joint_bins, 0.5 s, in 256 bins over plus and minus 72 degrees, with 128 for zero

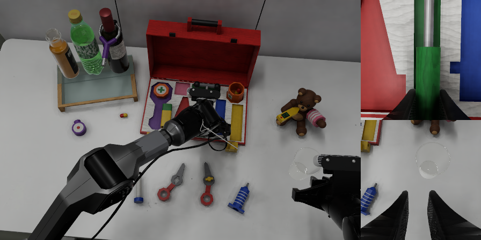R joints 9 51 -43 -7 53 7, 231 -287 227, 59 4 -81, 7 -100 0, 18. L joints -47 140 -117 16 58 -50, 413 -41 35, 28 -1 -96, -3 -100 1, 20. Camera 4 -22 954, 42 4 -91, 10 -99 0

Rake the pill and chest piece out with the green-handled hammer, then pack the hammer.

128 128 128 128 128 128 45 128 128 129 127 127 128 88
